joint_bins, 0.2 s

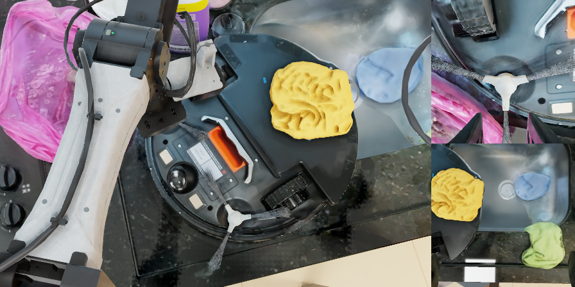R joints -12 78 97 -83 -7 -12, 279 -288 303, 45 3 -89, 3 -100 -1, 98. L joints -24 123 110 -72 0 55, 399 71 107, 8 -4 -100, -98 -20 -7, 35. Camera 163 40 790, 23 -6 -97, -23 -97 0

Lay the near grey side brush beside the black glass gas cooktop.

128 128 128 128 128 128 255 121 117 117 129 127 150 94
